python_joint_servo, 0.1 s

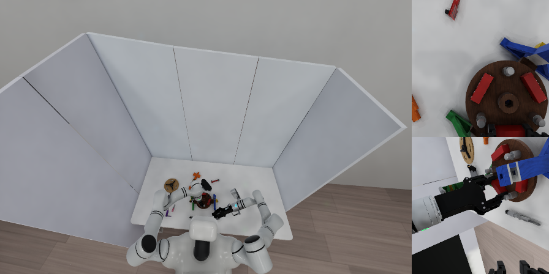R joints 29 95 -115 -43 -60 -91 -193, 220 -76 145, -25 90 -37, -24 -42 -87, 28. L joints -70 -111 130 60 120 81 -190, 325 40 69, 1 -2 -100, -79 -61 0, 44. Camera -51 -41 1334, 63 2 -77, 2 -100 -2
right.servo_j([0.500, 1.656, -2.008, -0.746, -1.043, -1.597, -3.369])
right.gripper.move(0.028)
left.servo_j([-1.214, -1.939, 2.266, 1.049, 2.103, 1.420, -3.319])
left.gripper.move(0.044)

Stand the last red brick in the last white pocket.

right.gripper.move(0.027)
left.servo_j([-1.214, -1.940, 2.266, 1.048, 2.103, 1.420, -3.317])
left.gripper.move(0.000)
